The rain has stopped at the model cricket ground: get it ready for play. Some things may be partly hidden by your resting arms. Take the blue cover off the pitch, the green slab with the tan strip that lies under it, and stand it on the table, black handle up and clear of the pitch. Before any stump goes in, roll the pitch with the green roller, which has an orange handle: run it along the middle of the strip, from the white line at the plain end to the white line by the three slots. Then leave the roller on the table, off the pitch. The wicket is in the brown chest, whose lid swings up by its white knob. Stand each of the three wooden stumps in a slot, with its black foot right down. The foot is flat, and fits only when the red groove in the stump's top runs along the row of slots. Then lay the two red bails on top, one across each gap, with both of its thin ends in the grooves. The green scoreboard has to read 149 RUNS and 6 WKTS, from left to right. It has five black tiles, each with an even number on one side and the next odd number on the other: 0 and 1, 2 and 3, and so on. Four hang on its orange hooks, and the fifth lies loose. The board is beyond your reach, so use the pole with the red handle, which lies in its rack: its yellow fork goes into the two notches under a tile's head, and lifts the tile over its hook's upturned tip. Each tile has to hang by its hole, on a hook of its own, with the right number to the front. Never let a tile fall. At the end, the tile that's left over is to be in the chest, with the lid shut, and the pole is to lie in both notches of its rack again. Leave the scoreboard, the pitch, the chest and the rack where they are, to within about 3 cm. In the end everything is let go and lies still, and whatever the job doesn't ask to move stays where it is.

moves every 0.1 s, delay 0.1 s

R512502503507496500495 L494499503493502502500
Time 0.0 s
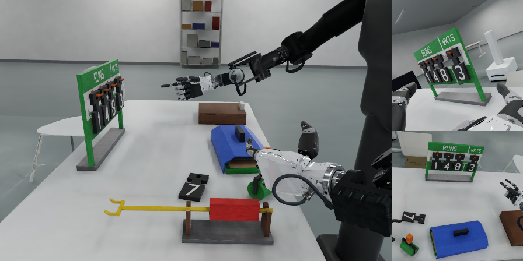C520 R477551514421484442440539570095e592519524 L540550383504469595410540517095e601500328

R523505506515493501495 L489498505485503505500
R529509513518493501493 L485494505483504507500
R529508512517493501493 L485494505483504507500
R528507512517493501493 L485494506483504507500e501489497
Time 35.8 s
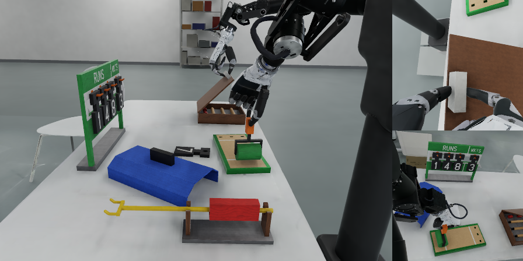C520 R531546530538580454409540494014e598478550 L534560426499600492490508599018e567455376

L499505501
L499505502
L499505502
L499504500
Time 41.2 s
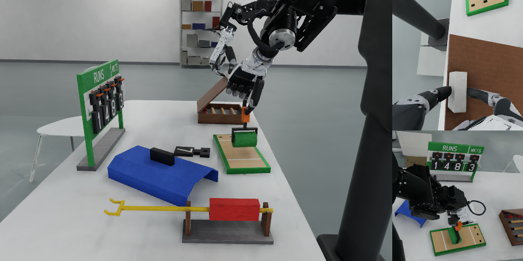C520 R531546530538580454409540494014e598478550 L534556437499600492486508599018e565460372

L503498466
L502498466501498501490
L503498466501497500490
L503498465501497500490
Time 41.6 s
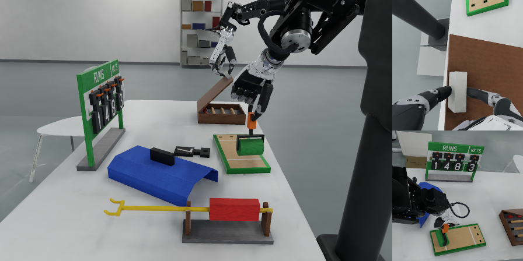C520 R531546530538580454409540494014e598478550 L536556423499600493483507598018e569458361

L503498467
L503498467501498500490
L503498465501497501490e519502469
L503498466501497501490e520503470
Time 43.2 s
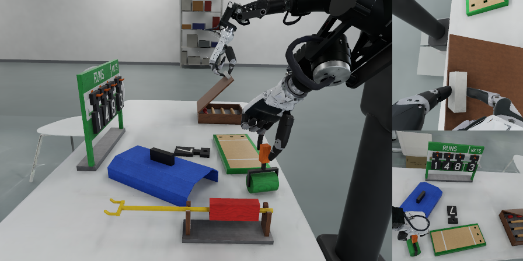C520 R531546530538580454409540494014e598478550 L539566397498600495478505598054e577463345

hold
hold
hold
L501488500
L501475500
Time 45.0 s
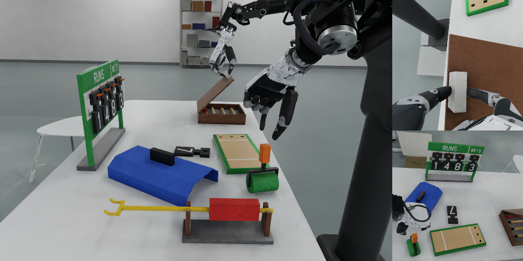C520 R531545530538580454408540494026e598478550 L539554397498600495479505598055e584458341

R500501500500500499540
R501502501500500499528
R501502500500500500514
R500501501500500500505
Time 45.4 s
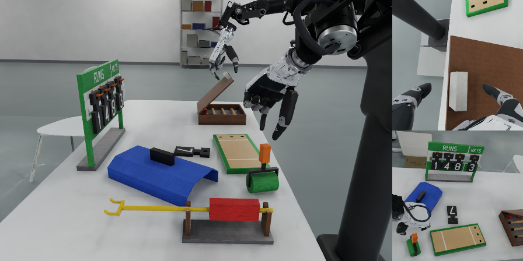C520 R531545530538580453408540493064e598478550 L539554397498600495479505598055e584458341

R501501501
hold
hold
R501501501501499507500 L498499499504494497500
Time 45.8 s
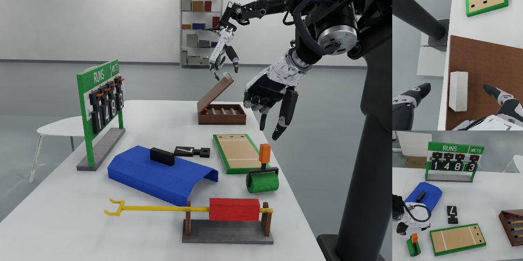C520 R531545530538580454409540493065e600478551 L539554397498600495479505598055e584458340

R502501501503497515500 L496498497509488493500
R505500503503497517500 L495498494510487491500
R506500504503498516500 L495499494510487491500
R506501504503498516500 L494498495510487492500
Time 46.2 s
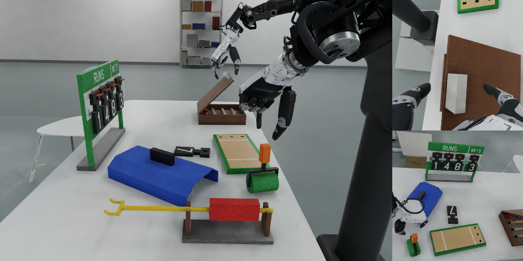C520 R531546530516590459401513490065e610476556 L537552396511599512459494591056e586460338

R506501503503497516500 L495499494510487491500
R506501503503497517500 L495499494510486491500
R506501502503498517500 L496499494510486491500
R505505502503498514500 L496499495510487491500
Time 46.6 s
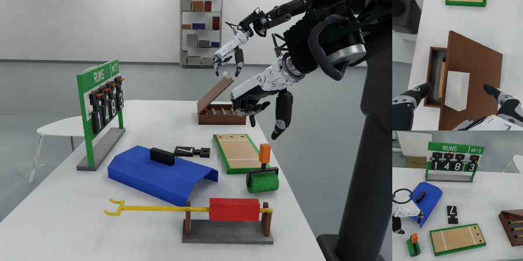C520 R532545530496593462401490486065e618476559 L535552394519594528443487581056e587463336

R502508502503498512500 L496500494510487491500
R493513501502498505500 L496500494509487491500
R485518500501499498500 L496500494509487490500
R476501498500500500500 L496499495509487491500
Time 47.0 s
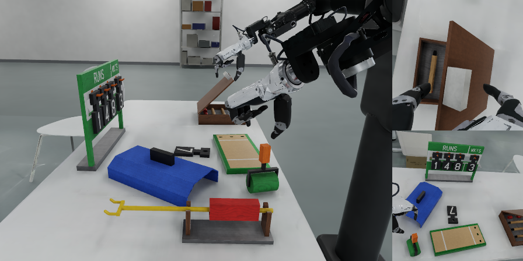C520 R529550531489593465403482484065e618477559 L533551392524586546427485566056e588465335

R472484496499499502500 L497500495508487491500
R479482498 L498501496505492494500
R478483498499500503500 L498501496505493494500
R472482499 L497499497507490492500e505508495
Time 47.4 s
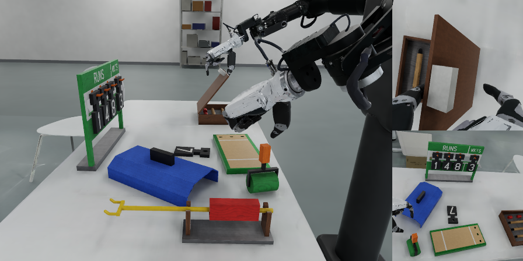C520 R520545531487593465403480484065e612479557 L532551391525578557417487554056e589467333

R477485498 L498500497505492495500e505507494
R476487497 L500504493505491493500
R470487498 L498501496507489491500
R475488496 L498500497505492494500
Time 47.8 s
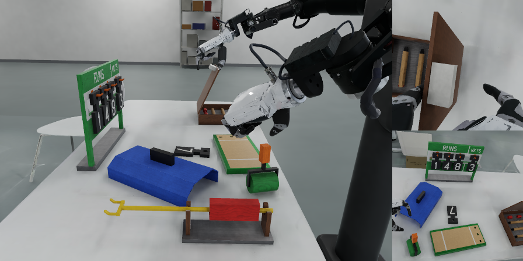C520 R509540532486593465403480484065e605481554 L531550390524569568409492540056e590469332

R474491495500499503500 L498500496505492494500
R468493498 L496500496508488491500
R478495497 L498501497505492494500
R482498495499499502500 L499501496504492493500
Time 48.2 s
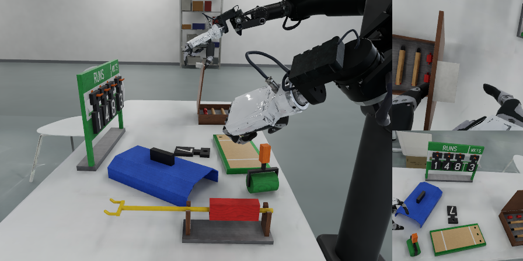C520 R499537531484592464404477484065e595483548 L530550388521561576404497528056e591470331

R478499498499499503500 L497500496507488490500
R474500497500500503500 L498501496508488490500e506506495
R474500496500500504500 L498501496508488490500e506506495
R495496495500499502495 L500505493508487488500
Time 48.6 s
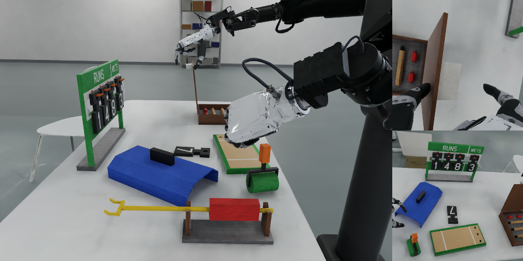C520 R489537532480591464405473485065e590485543 L529549387514549586401509511056e592471330

R516492494501499499495 L499502495508488489500
R524488501502500499493 L499501496508488489500
R524487504502501499493 L499501496508487489500
R525491502508501495493 L499501496508487489500
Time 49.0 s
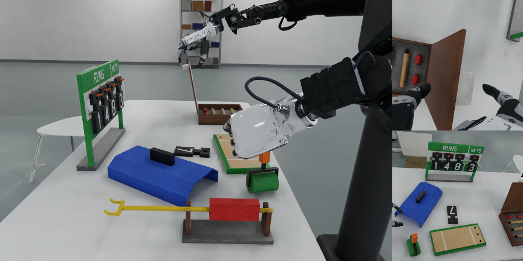C520 R497534529482592466405475483061e595481547 L528550385504536593403524495056e594472329

R526496501513501492493 L499501496508488489500
R521498498514501492493 L499502496509488489500
R517500499514501491493 L499502496509488488500
R516501497514500491493 L500503496508488488500
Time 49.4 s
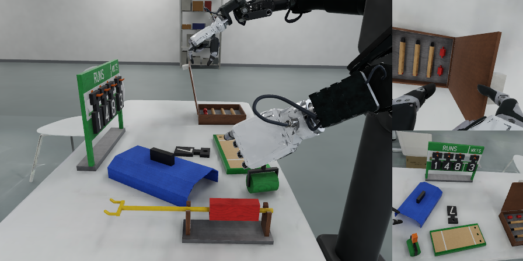C520 R507535530495599486402493482048e599475550 L527550384491524597411542481056e595473329

R515502496514500491493 L499501496508488490500
R518507496514500490493 L499502496508489489500
R519510496514501490493 L500502496508489488500
R519518500507502493500 L500502497507490490500
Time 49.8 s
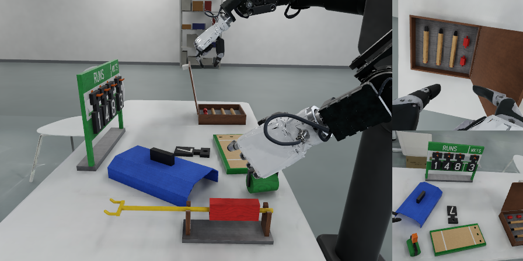C520 R516539530511599507402512485036e598473549 L526550382477514596423558473056e596473328

R518525502500502496500 L500502498506491492500
R520529508498503496500 L500502498506492493500
R516531510492504499500 L500502497507491491500
R512533512487505503500 L501503497508490490500
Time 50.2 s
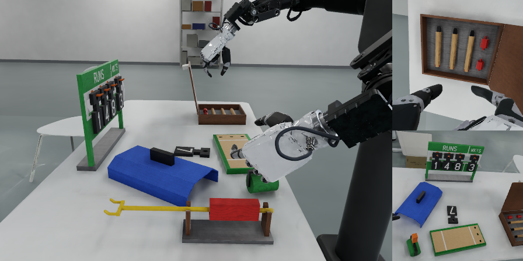C520 R522549531513599502402513487035e600475551 L526551381465508593435570469056e596473328

R510525512491504502500 L501502499505493493500
R511525512490504502500 L501503498505493492500
R509529511486504504500 L500502497508490490500
R510523512492503501500 L500501498506494494500
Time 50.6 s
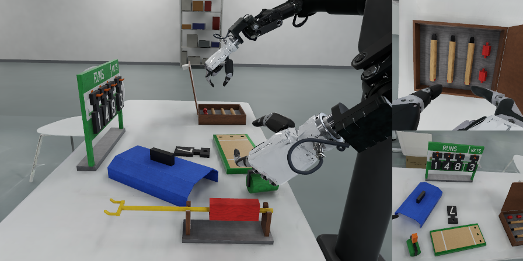C520 R525560535507598483401506490035e605480554 L526551380453504588449580469056e597473328

R509524511491503502500 L501502498505494494500
R507528510486504505500 L500503497507490491500
R510524510492504501500 L501502499505494494500
R509524508491503502500 L501503499506494493500
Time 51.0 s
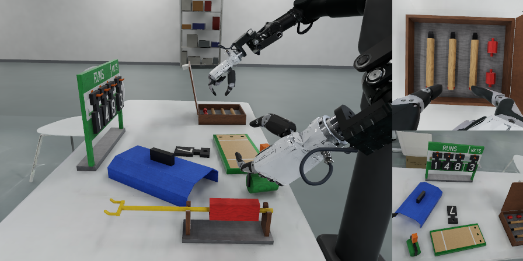C520 R528569539503595470400501495035e607486555 L526552379445502584459586471056e597473327

R507528509485503505500 L501503497508490490500
R510525510491503501500 L501503498505494494500
R505511502 L501503498506493494500
R499500498 L501504496509489490500
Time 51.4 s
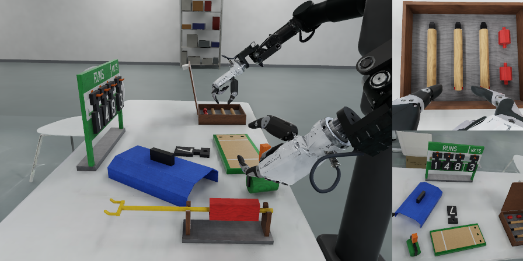C520 R530577541498591458400497498035e608492555 L525552378435500576472593476056e598473327

L503505497510489488500
L502504497510489489500
L502505497510489490500
L502506497510489489500
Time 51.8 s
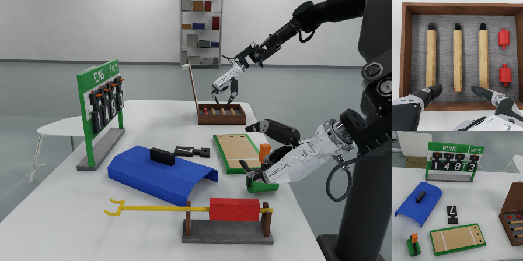C520 R530577541498590457400497498035e608492555 L525554376423500564490599488056e598473327

L502506497510489489500
L502505497509489491500
L503506496510489490500
L503506497511489490500
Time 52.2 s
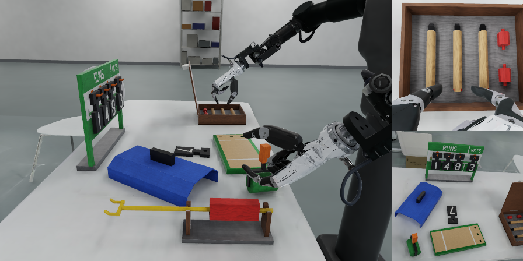C520 R530576541498590457400497498035e608492555 L526556374413504550506600503056e598474327

L502506496510488490500
L503507496510488490500
L504506497511489491500
L504507497512489490500
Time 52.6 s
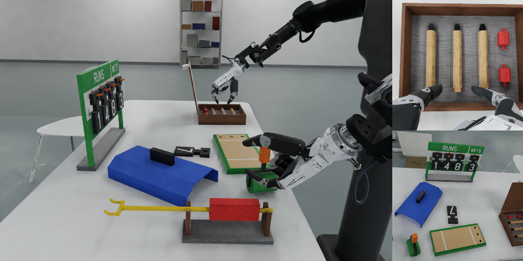C520 R530576541498590457400497498035e608492555 L526557372406509534517596521056e599475326

L503507496511488490500
L503507497511488491500
L504507499511489492500
L504508498511489492500
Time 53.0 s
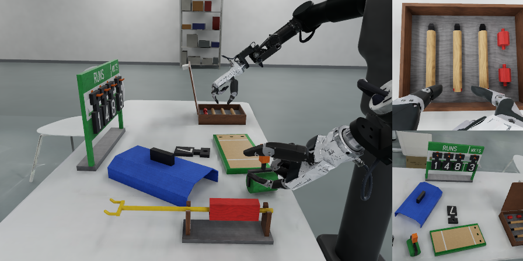C520 R530576541498590457400497498035e608492555 L526560370403517519523588541056e599476326

L504508498511489492500
L504508497511488492500
L504508497512488492513
L505508498512488492513
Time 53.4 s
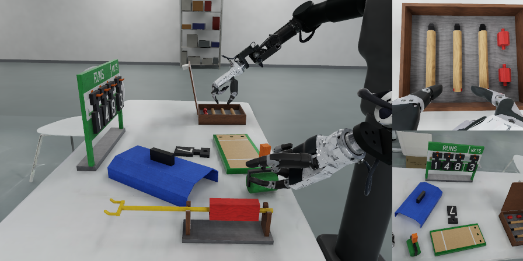C520 R530576541498590457400497498035e608492555 L527562368403526504523577559061e599477326

L504508497511488492507
L505508498512488493500
L504508498512487493500e505509498
L505509498512487493500e506510497
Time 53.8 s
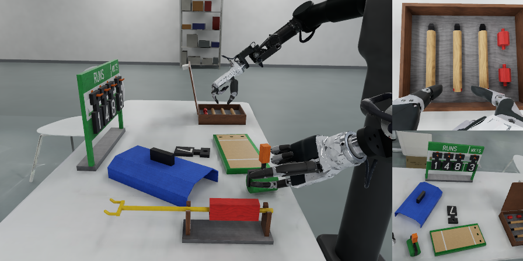C520 R530576541498590457400497498035e608492555 L526563366406534491516563576065e599479326

L510512497506493494500
L506508499506494496500
L502505499508492496500
L503505499507492496500
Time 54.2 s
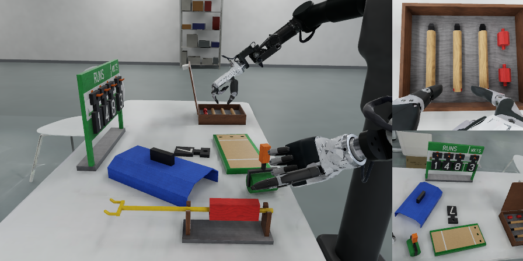C520 R530576541498590457400497498035e608492555 L529567364411543483509553585065e601482325

L503505499507492496500
L503505500508492496500e507508497
L503505500509492496500e516513495
L511512497505494494500
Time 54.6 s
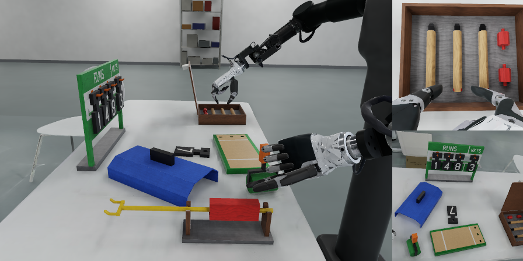C520 R530576541498590457400497498035e608492555 L526566364414546479501543590065e603484325

L513514496501498495500
L504503500
hold
hold
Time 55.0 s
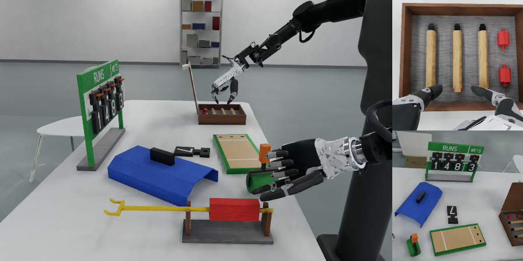C520 R530576541498590457400497498035e607493554 L529569363416550478501542591065e605486324

hold
R500508497500498500495
R500516494500496500495
R501519495
R501516497
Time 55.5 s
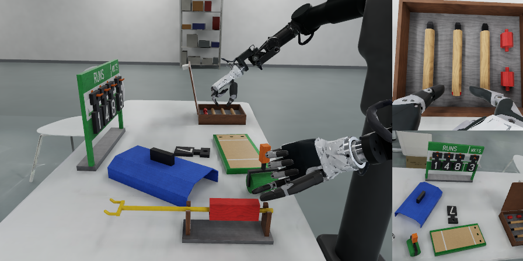C520 R529581540499590457400496495030e606496553 L529569363416550478501542591065e605486324

R501513499500500500495
R501511499500500500495
R501508499500500499491
R501504499500500499493
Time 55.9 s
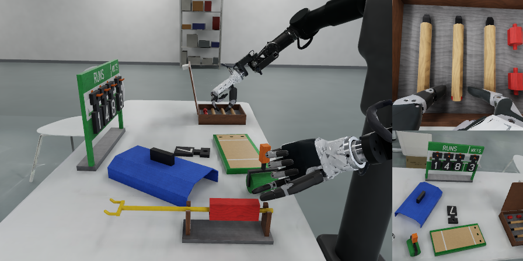C520 R529585540499590457400496495019e605499551 L529569363416550478501542591065e605486324

R501502499500500500491
R501502500501500500492
R501501500500500499495
R501501500500499499495
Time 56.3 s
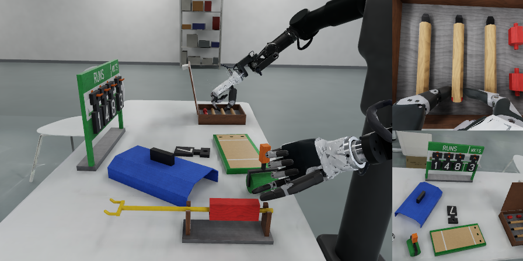C520 R529585540499590457400496495012e605499551 L529569363416550478501542591065e605486324

R501501500501500500495
R501498500501500500505
R501495500
R500481501
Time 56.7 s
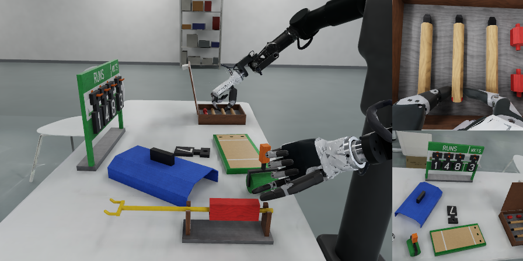C520 R530585539500591458400497494012e606497552 L529569363416550478501542591065e605486324

R498469501
R497463503
R497462503
R497476503
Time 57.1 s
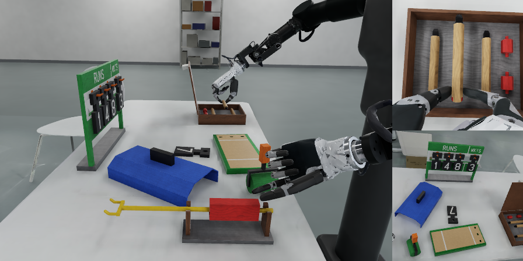C520 R530573539500591458400498494012e608491555 L529569363416550478501542591065e605486324

R497490503
R498497500
R498498500
R498498500
R498498500
R499498500
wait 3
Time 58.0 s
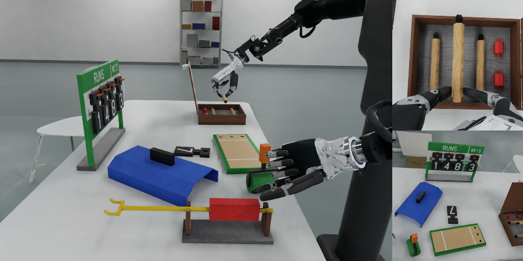C520 R529570539499592460400496494012e608487556 L530569363416550478501542591065e605486324

hold
R495499487507496502500
R491498473514493503500
R489496464515491504500
R488496465515491505500
R489497465515491504500
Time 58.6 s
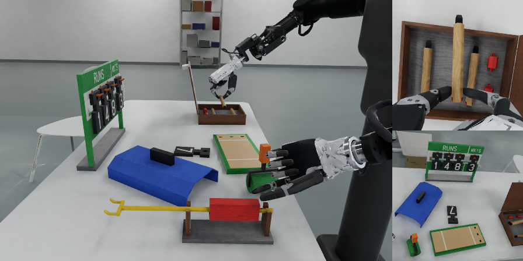C520 R525570529497598480402493483012e605486554 L530569363416550478501542591065e605486324

R489497464516490504500
R489497463516490504500
R489497463515491504500
R489498463515490504500
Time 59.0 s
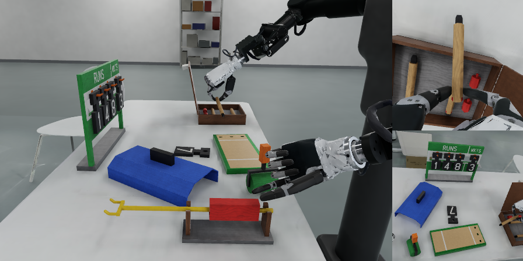C520 R521568516492600503405493469012e597486549 L530569363416550478501542591065e605486324

R490498463516490503500
R490498463516491503500
R490498465513491504500
R494499475509493502500
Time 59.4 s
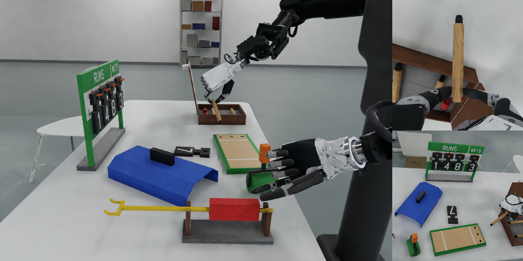C520 R517567503485596524410496457012e588487541 L530569363416550478501542591065e605486324

R496501482507495501500
R495502484507496502500e492510487
R496503485506497502500e493511488
R499505488505498501500
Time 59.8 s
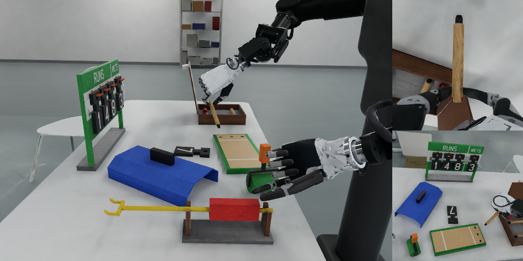C520 R515568496481593532413499452012e584489535 L530569363416550478501542591066e605486324

R499503492504498500500
R499504494
R499505496
R501508496e502512498
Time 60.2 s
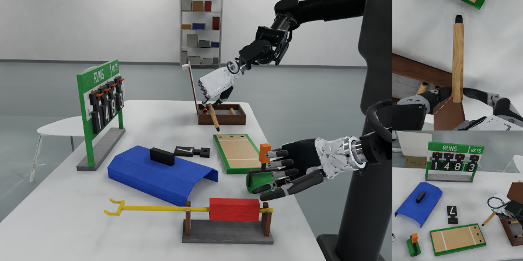C520 R514569494480592535413500450012e583492532 L530569363416550478501542591066e605486324

R501508496e502514499
R503509497
R502505498
R500502499
